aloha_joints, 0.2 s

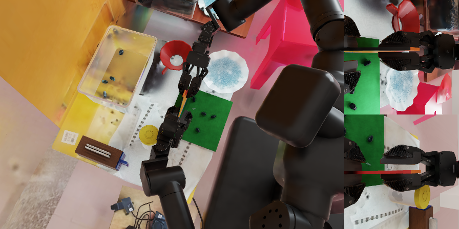R joints 118 -116 -70 -84 -47 -30 38, 353 -169 93, 4 87 -50, 100 -5 0, 4. L joints -35 34 -67 -94 23 13 -39, 350 -97 90, -4 -86 -50, -100 5 0, 19. Camera 252 300 1317, 10 -29 -95, -95 -32 0
[-0.619, 0.587, -1.172, -1.640, 0.407, 0.234, -0.683, 0.23, 2.052, -2.027, -1.219, -1.461, -0.816, -0.528, 0.667, 0.05]

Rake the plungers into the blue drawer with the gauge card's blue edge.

[-0.618, 0.590, -1.164, -1.645, 0.412, 0.230, -0.674, 0.24, 2.052, -2.027, -1.219, -1.461, -0.816, -0.528, 0.667, 0.00]
